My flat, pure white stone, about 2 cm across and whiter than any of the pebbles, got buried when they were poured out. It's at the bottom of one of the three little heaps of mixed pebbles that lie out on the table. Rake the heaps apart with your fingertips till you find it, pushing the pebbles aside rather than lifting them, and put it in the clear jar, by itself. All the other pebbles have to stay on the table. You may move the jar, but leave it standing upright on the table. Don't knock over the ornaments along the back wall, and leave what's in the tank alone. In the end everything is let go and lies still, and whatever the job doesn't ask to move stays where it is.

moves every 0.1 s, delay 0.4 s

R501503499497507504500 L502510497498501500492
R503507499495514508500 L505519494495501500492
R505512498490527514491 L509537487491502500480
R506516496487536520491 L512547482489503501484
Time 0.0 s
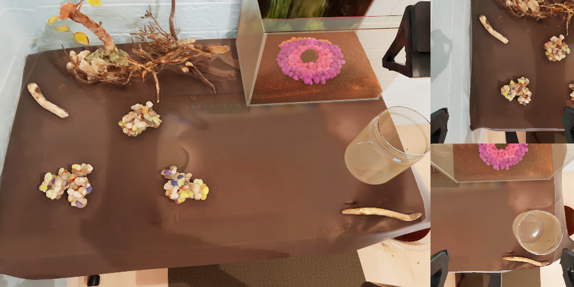C562 R564565316496589546600500508089 L427566301498588548599496511090

R507518494485543523489 L513553479487503501475
R506517493485546525493 L512554480487503501482
R503515492485547527491 L511554482488503502474
R502515493484548527494 L511556481488503502483
R501515493484548528491 L511555481488503502474
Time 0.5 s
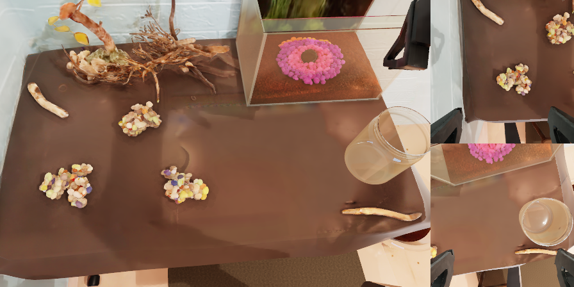C562 R567571316496593536597513478078 L431581296501594535600496507059

R500514494484548528493 L511554482488502502482
R499514493484548528491 L510553484488502502481
R498515493483548528494 L509554485487501501489
R497517492482547529491 L505551489491500501491
R497518492481547529493 L502547493495499501500
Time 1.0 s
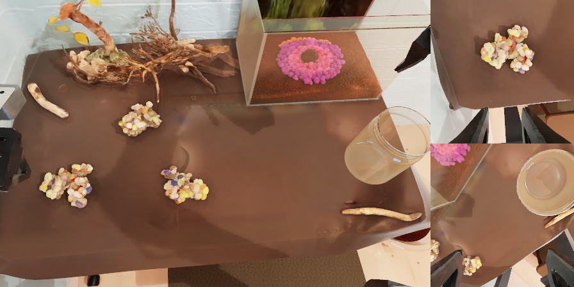C562 R571578314486596523561527425063 L437605287503599516600497501016

R496520492481546529493 L500541497
R496520493482544528500 L500537501
R497525494483543527500 L499524502
R500528497484542526500 L499513502
R500528498486538524500 L499504501
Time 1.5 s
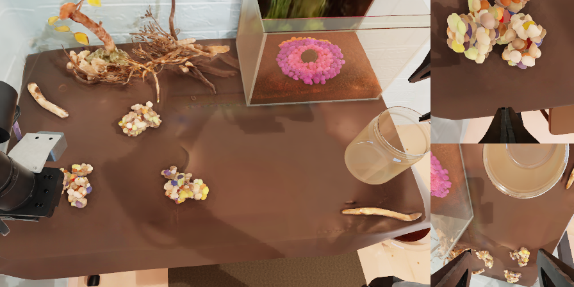C562 R573584313470593519501520402050 L440625283504600504600496498000

R499524501488535522500 L499503497
R497514502492524516500 L500503494
R496506502495514511500 L500503492497498501500
R495501501497507507500 L500503492497499501500
R495501498497504506500 L500502493
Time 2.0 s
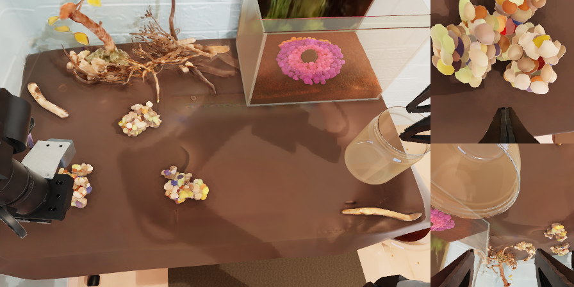C562 R574595310455587521451496413048 L440630285503600508600497498000

R495501497497503505500 L500501495
R494501496497502505500 L500500497
R495502495497501504500 L501500497
R496502495497501503500
R497501496497500502500
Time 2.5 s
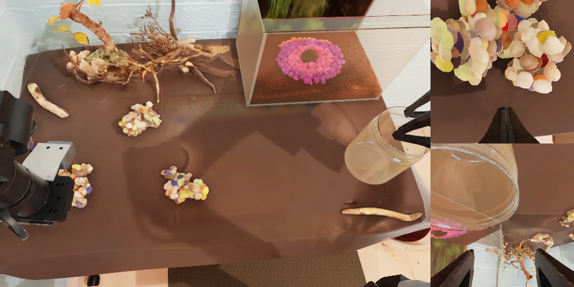C562 R574596312453585525442491419048 L440631284502600506600498499000

R498500497
R498499498
hold
hold
hold
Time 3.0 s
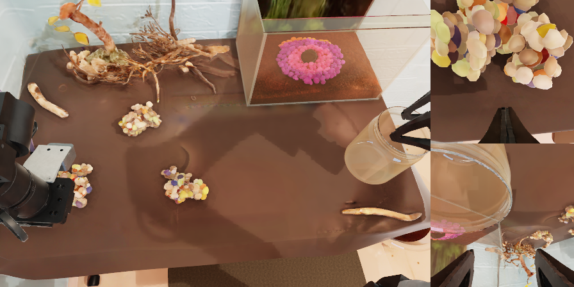C562 R573597311451584523441487420048 L440631283502600505600498499000

hold
R501499501
R501499501
R501499501
R501499501
R501499501
R502499501 L500507501
R501499501 L500514501
L499513502
L499509504
L500504526
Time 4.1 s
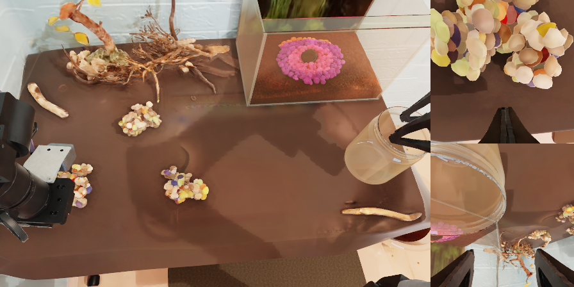C562 R573597310450584522441486421048 L440631283502600505600498499000

L501502545
L501500563
L501497572504499500500
L500497554504499500514
L501499533503499500508
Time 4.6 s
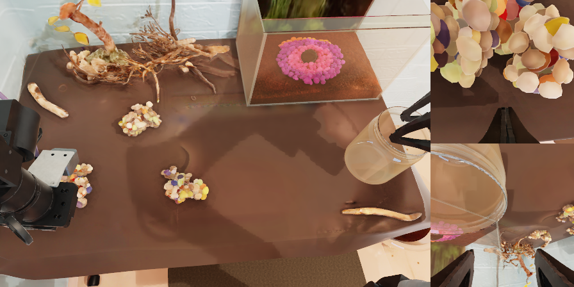C562 R573597310450584522441486421048 L441635285503600501600497499000

L500500512501499499519
L500500504500499499512
L500500501501499499524
L499499498502499500516
L499498495505499500525
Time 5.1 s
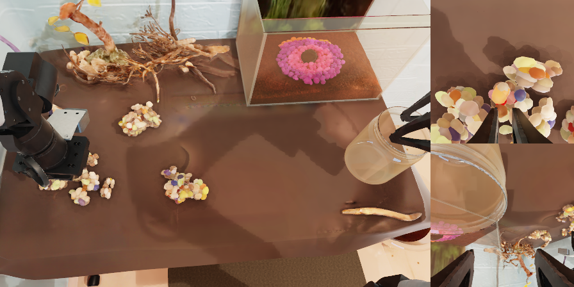C562 R573597310450584522441486421048 L441634303502600505600498499014

L499495493508500500517
L498492493512500499520
L498489497516500499512
L498487499517500499506
L498486501517500499500
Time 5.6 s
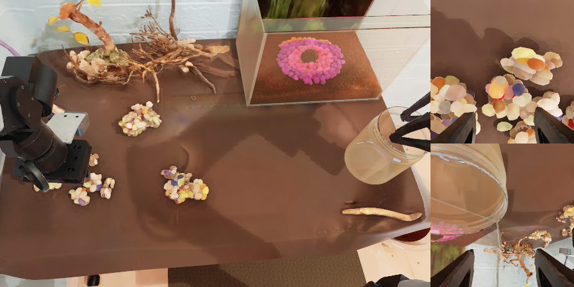C562 R573597310450584523441486421048 L441635299502600506600498499053

L498490504515501499500
L499493505512501499500
L499496507508501499500
L499497509506501499500
L499497510505501499500
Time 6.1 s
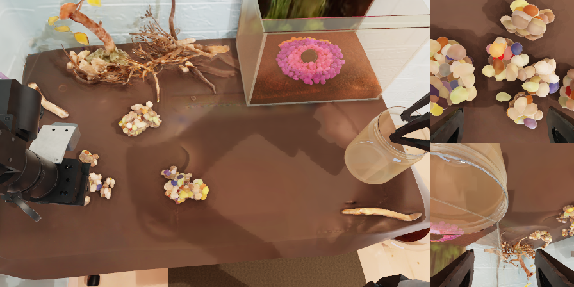C562 R573597310451584523441487421048 L441631294501598522600499500065

L499498508504501499500
L499498507504501499500
L499498507503501499500
L499498506503501499500
L500498505
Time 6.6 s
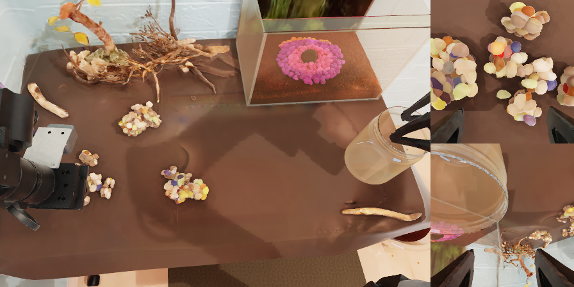C562 R573597310451584523441487421048 L441631294501597526600499500065

L500498503
L500499502
hold
hold
hold
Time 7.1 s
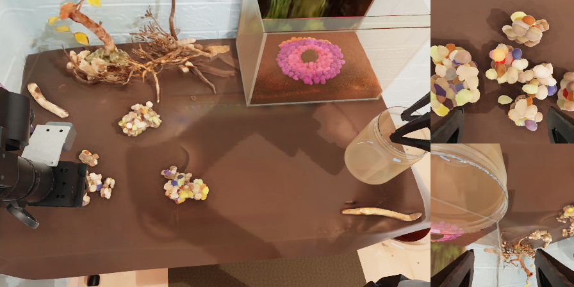C562 R573597310451584523441487421048 L441630295502596528600498499065

hold
L503486502
L505473504
L512455509500499500500
L518443513501497501500
L532459518501483502483
L541480519501468503483
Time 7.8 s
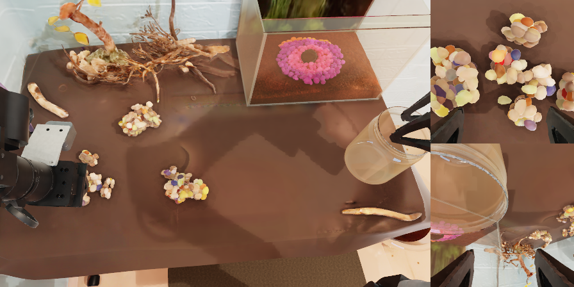C562 R573597310451584523441487421048 L441628296503596529600498499065

L546500523501456503474
L543508529503447504483
L540505537507443505475
L539501541511441506483
L534503536512443507481
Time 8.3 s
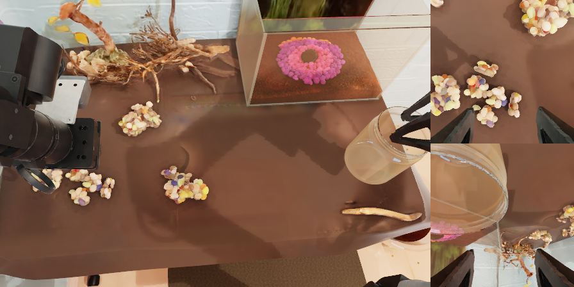C562 R573597310451584523441487421048 L457613306498594534599498511040

L527509528511445508490
L512523514507459508492
L502533505504472508500
L493538497502484508500
L492539497501490507500
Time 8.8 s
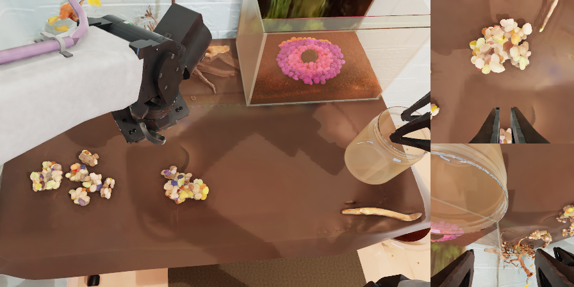C562 R573597310451584523441487421048 L480616324476591533576496565001

L493528498501495506500
L493519497501497506500
L494510498501498506500
L493507497500498506500
L493507496500498507500
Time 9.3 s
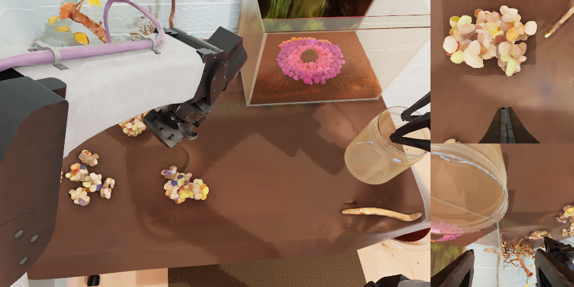C562 R573597310451584523441487421048 L482628326467590529560496580000

L492507495499498507500
L493507495499499506500
L494506495498499505500
L496503495498500503500
L499501497
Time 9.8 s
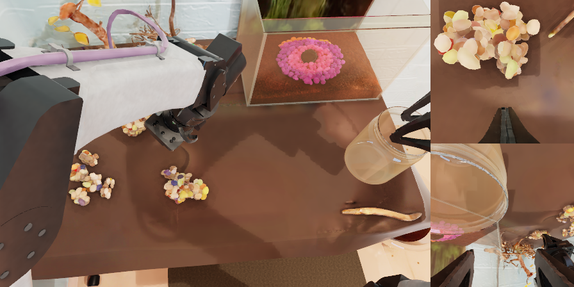C562 R573597310451584523441487421048 L481629327466589531559495581000

hold
hold
hold
hold
L501507501
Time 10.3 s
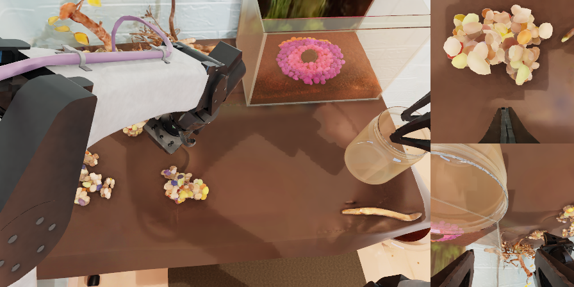C562 R573597310451584523441487421048 L480631326462588529558499581000

L501515501
L501514501
L501510501
L487503515
L471500528
L457500536
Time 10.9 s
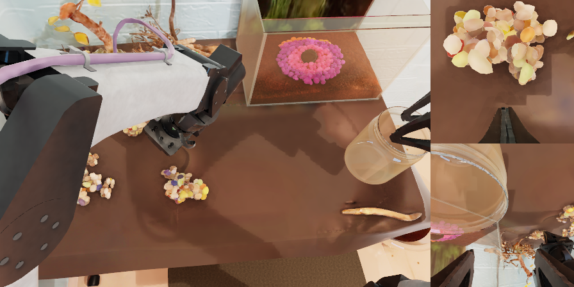C562 R573597310451584523441487421048 L479634325461588528559501581000

L449500541
L466500531500503499514
L484501522500505499508
L498501511500505498519
L504499507500504498512
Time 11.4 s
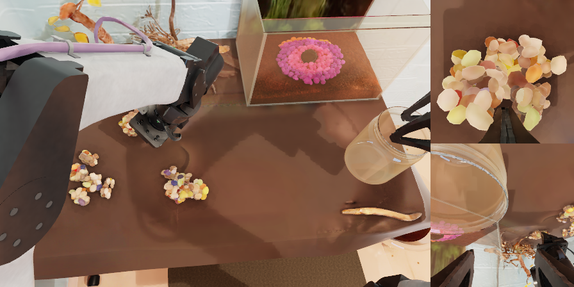C562 R573597310451584523441487421048 L468634333460587528556499583000

L507497505500503497524
L507497503500502498517
L508495502500502497525
L509493502500502497517
L509490501500502497520
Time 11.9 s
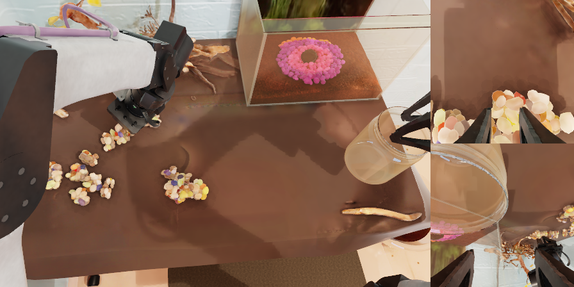C562 R573597310451584523441487421048 L462634337460587528557500582029

L510487501501501497512
L510485502501501497506
L511482503502501496500
L510483504503500496500
L508485504503500496500
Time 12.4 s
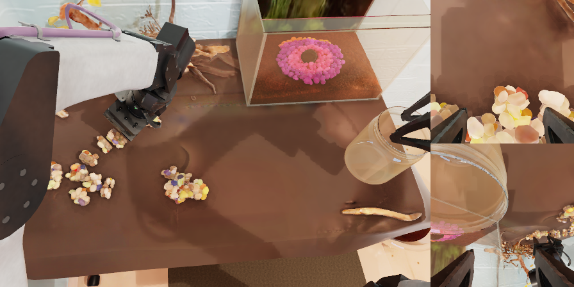C562 R573597310451584523441487421048 L463634336459587527558502581065

L507486505503500496500
L507485506504500496500
L507485507504500496500
L507485507504500496500
L506486506504500496500
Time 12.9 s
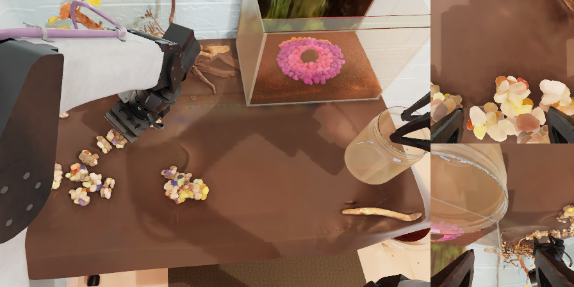C562 R573597310451584523441487421048 L464634335459587526559504581065

L504489504503500497500
L503493502
L501498501
hold
hold
hold
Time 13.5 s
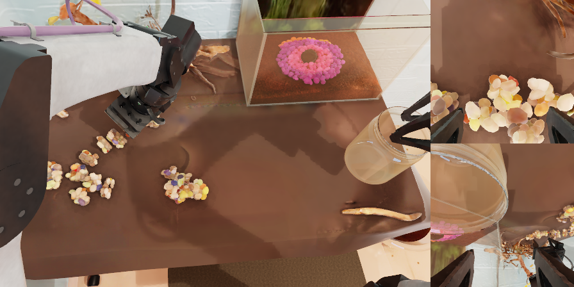C562 R573597310451584523441487421048 L466630336462588529559499581065

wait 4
L502491498500500500494
L505481495499500500494
L510480492499500499480
L513482489500500498483
L514490485499499498475
L514496483498499498483
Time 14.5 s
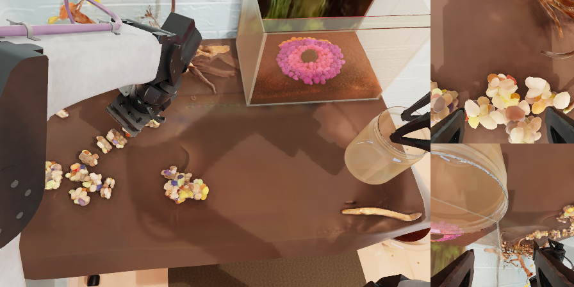C562 R573597310451584523441487421048 L466629336462588528559500581060

L514500482498499498475
L513501482498498498483
L511504483498498498481
L508510483498498498489
L503519486
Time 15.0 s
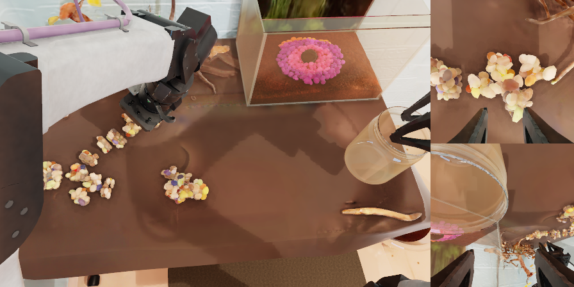C562 R573597310451584523441487421048 L473625332464589528560499580019

L500525490
L500528496
L500531499
L500527499
L499523498
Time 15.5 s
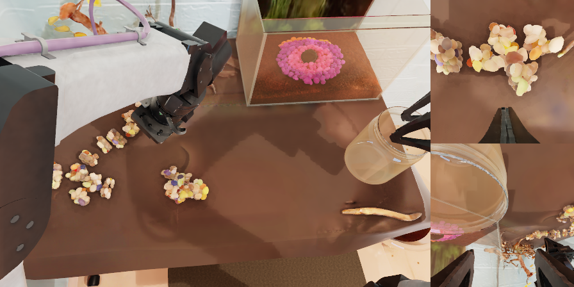C562 R573597310451584523441487421048 L477628327465590526559499581000

L485519512
L471516526497500502500
L460514538497500502500
L455506549
L472502536499503501500
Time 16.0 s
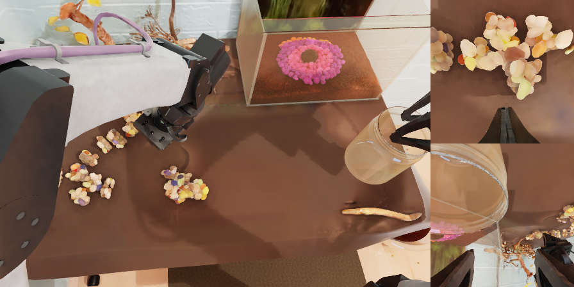C562 R573597310451584523441487421048 L477632328467590529558495581000

L488504519499505501500
L498504502497505501515
L503501498497504501515
L505497494497503501532
L507492492497503501521
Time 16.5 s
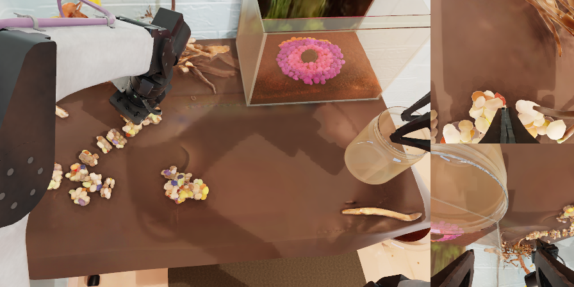C562 R573597310451584523441487421048 L462633342465590527555496584000

L511489489498502501526
L513485487499502500515
L513485487501501500508
L512485487
L508491487
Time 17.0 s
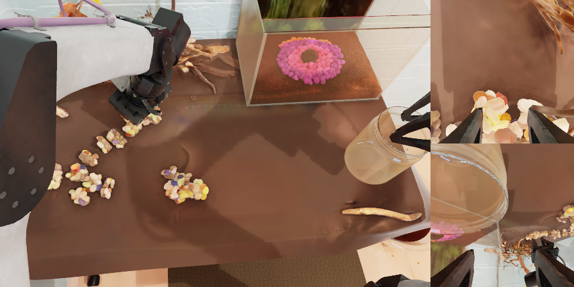C562 R573597310451584523441487421048 L465634340465590525558500582042

L504498487
L499499491
L497497495
L497495498
L497495498
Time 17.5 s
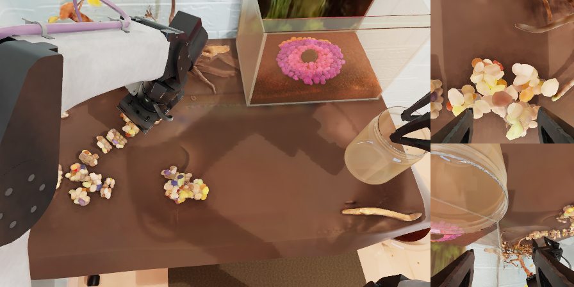C562 R573597310451584523441487421048 L471632336466590527559499580050

L497495498
L497495498
L498495500
L498497500
L498499500
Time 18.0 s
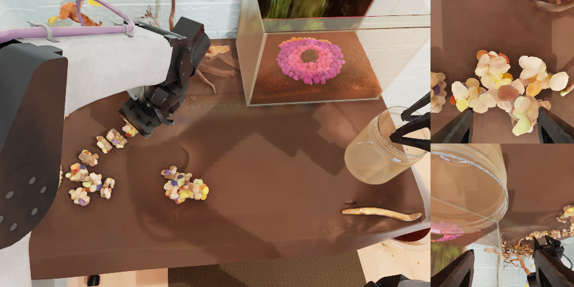C562 R573597310451584523441487421048 L470632335466590526559499581050

hold
hold
hold
hold
hold
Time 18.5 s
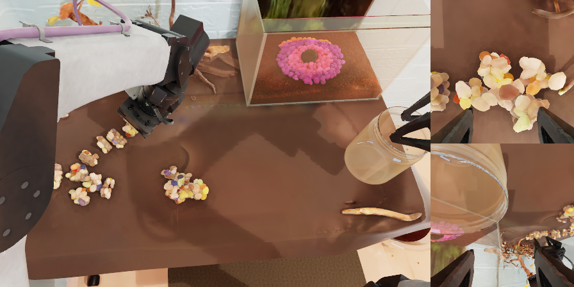C562 R573597310451584523441487421048 L470631335466590527559498581050

hold
L503492498499505500500
L507483497498511499500
L509483496497524499488
L512487496495537498488
L514497495493545498484
L518503500493550497490
L521505502494552496486
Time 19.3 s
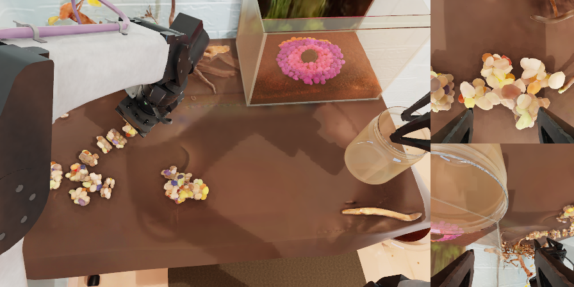C562 R573597310451584523441487421048 L470627334466590529564499577045

L520503504495553495491
L519501506496554494486
L520500507496554494490
L520501506497555494490
L520502504496555494495
